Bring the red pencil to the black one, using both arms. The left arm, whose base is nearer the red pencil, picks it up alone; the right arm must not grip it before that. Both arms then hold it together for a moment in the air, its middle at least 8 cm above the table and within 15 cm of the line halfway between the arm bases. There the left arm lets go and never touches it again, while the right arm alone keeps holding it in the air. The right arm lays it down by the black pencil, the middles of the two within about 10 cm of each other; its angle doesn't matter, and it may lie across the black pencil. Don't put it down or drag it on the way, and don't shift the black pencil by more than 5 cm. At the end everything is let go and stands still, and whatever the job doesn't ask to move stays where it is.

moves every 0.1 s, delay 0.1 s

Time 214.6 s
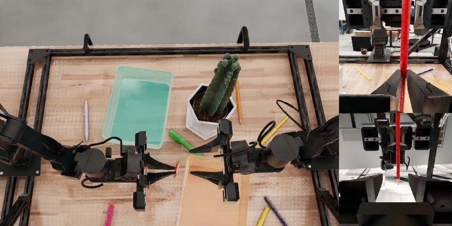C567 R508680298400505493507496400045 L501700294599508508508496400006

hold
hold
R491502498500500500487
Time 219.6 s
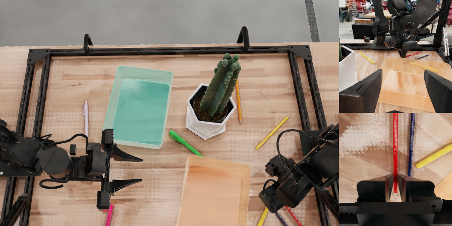C567 R579747288482596479417473451007 L480697294598519508509496400044

R500500500500500499515
R500494500500500500512
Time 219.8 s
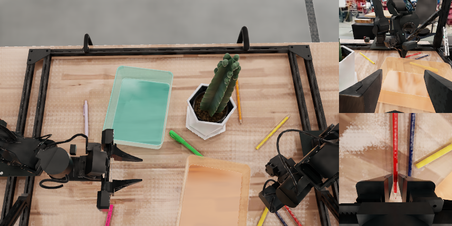C567 R579747288482596479417474452013 L480697294598519508509496400044

R500489500
R501477500
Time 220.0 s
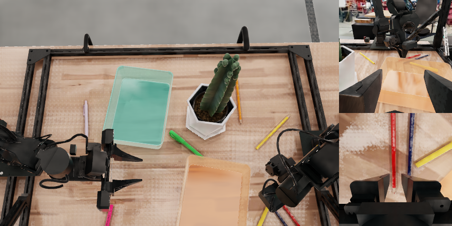C567 R579745288482596479417474451020 L480697294598519508509496400044

R501468501
R501462501500500500506
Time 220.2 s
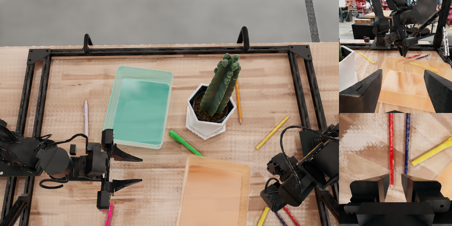C567 R579741288481596479417473451020 L480697294598519508509496400044

R501463501500500500506
R501472500
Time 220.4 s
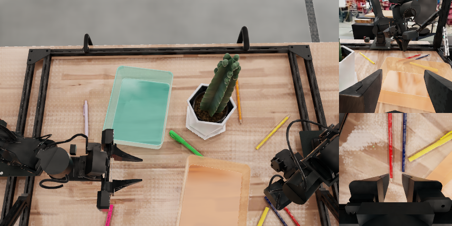C567 R579733289482596479417474451024 L480697294598519508509496400044

R501483500
R500492500
